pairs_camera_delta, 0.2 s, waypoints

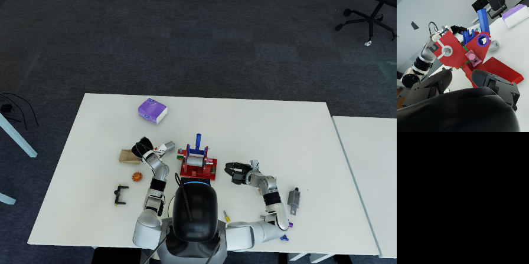R 122 155 1046, -97 -21 12, 17 -28 94, 29, tips -14 66 129, -15 103 127, -50 43 60. L -217 82 1111, 8 22 97, -51 -83 23, 39, tips 9 58 125, 10 104 132, 45 40 55. Camera 1053, 3 -56 -83

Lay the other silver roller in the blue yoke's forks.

R: position x=+14 y=+8 z=-43 rotation rx=+9.0 ry=+5.1 rz=-1.8 grip=+6 thumb thumb_x=+0 thumb_y=+1 thumb_z=+0 index index_x=+0 index_y=-1 index_z=+0 middle middle_x=+0 middle_y=+0 middle_z=+0 | L: position x=+0 y=+0 z=+0 rotation rx=+0.0 ry=+0.1 rz=+0.0 grip=+6 thumb thumb_x=+0 thumb_y=+0 thumb_z=+0 index index_x=+0 index_y=+0 index_z=+0
